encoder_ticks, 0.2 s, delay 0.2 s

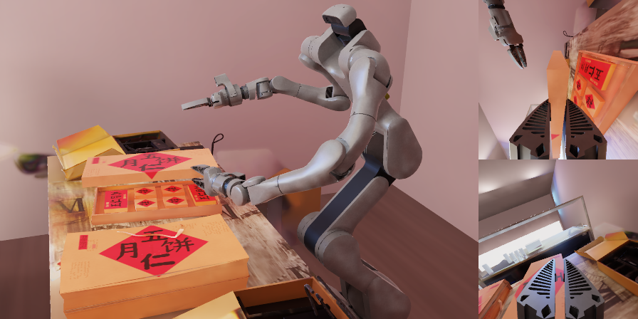R joints -99 -8 50 -144 65 -29 -2, 431 -500 355, 96 -18 -20, -24 -89 -38, 21. L joints 17 31 71 -76 58 -27 20, 480 -200 173, 26 -96 -12, -2 11 -99, 38. Base. Camera 983 1627 919, -33 -88 -34, -94 35 0
922,1954,2611,410,2788,1716,2023,21,2241,2405,2851,1184,2704,1745,2279,38,0,0,2048

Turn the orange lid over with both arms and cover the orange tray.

922,1954,2611,410,2788,1716,2023,22,2235,2381,2865,1241,2716,1732,2300,0,0,0,2048
